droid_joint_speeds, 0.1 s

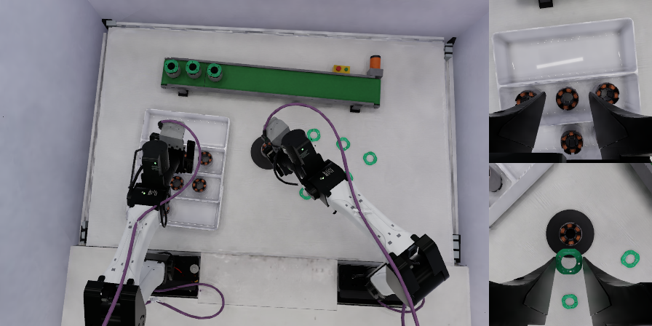R joints 40 103 71 -18 -4 -4, 338 -9 97, 45 47 -76, 72 -70 -1, 39. L joints -4 76 37 -4 4 5, 340 276 87, 74 -11 -67, -16 -99 -2, 66. Camera 159 77 1064, 15 1 -99, 5 -100 0

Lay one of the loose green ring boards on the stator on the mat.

[0.01, 0.40, 0.47, -0.03, 0.01, 0.01, 1.00, -0.01, 0.27, 0.02, -0.05, -0.05, 0.03, 0.29]
